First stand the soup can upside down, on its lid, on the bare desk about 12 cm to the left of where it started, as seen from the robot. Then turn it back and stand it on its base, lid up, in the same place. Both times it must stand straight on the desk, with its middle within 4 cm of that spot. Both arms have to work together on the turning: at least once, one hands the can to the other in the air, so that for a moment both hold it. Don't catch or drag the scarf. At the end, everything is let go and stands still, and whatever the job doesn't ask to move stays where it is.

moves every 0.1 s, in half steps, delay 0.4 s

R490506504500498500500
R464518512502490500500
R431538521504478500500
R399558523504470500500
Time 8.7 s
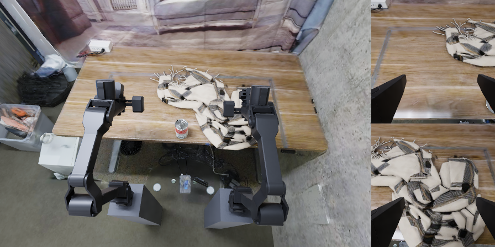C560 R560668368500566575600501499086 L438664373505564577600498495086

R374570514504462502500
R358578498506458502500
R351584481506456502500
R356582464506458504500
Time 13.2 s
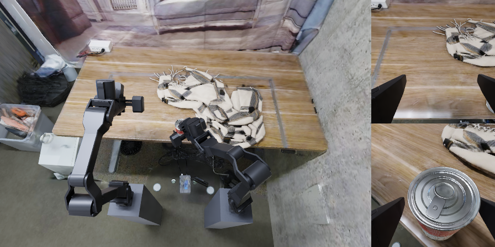C560 R494718369452556567582501558086 L438664373505564576600498495086

R494502506
R494504506
R496500504
hold
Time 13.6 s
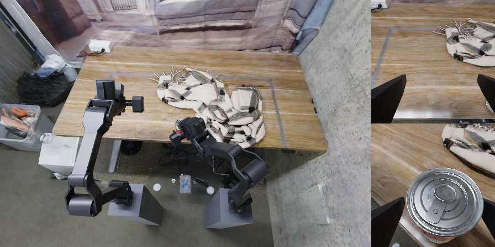C560 R494719370452556567582501558086 L438664373505564576600498495086

hold
hold
R498498500502500500460
R500498500502500500460
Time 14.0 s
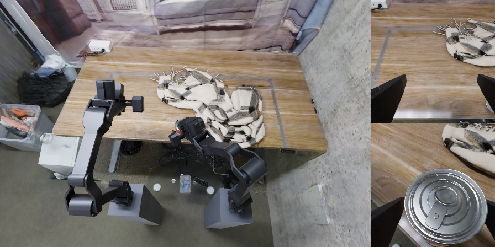C560 R493719371452556567582501558086 L438664373505564576600498495086

R500500500500500500460
R500502500500500500460
R498500500500500500460
R502500500500500500460
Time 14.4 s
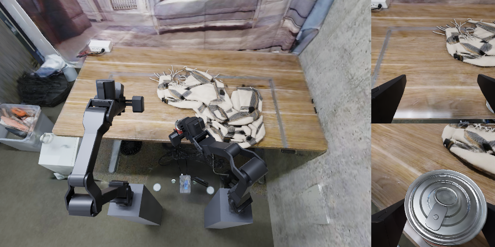C560 R493719371451555568582501558062 L438664373505564576600498495086

R500488500 L510506500502500492500
R502480502 L518512499501500484500
R500472506496502504490 L524516497503496474500
R502468510495506512490 L526518497502494466500
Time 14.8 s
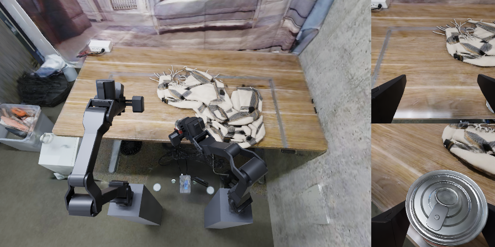C560 R493719371451555568582501558062 L438664373505564576600498495086

R503468512489510523490 L526516499502494462500
R501470514485512531490 L526516499502494462500
R501468516484514535490 L526516499502492464500
R503470516484514535490 L526516497500492464500
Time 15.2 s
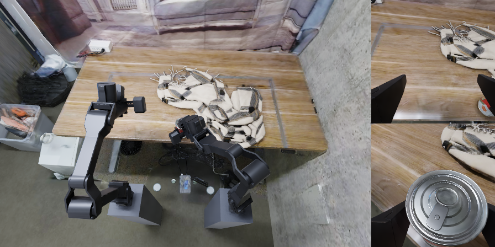C560 R494715371451556567583505556062 L442667372513561578598482498086

R503472516484516535490 L526516497500494462500
R505474518484516535490 L526518497500494462500
R505472520484516535490 L526516499500494462500
R503470520484514537490 L526518499498494462500
